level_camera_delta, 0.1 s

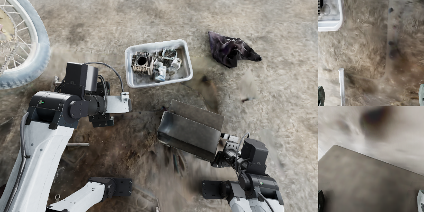R 217 663 27, -31 80 52, -33 42 -85, 97. L -207 492 162, 1 94 33, 9 33 -94, 97. Camera 726, -4 95 30, 100 5 0

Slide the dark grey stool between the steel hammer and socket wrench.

R491495500500498504501 L500500500500500500501
